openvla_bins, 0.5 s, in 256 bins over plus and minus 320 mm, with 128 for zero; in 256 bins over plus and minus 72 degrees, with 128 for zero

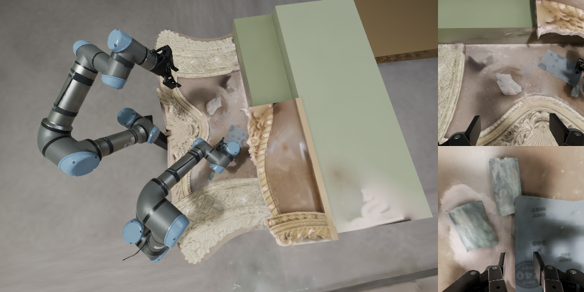R 73 65 1193, 0 18 98, 42 -89 17, 40. L -203 -340 853, 48 8 87, 18 97 -18, 87. Camera 1191, 1 -19 -98

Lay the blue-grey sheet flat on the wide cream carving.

128 128 130 128 128 128 116 128 128 128 128 128 128 253
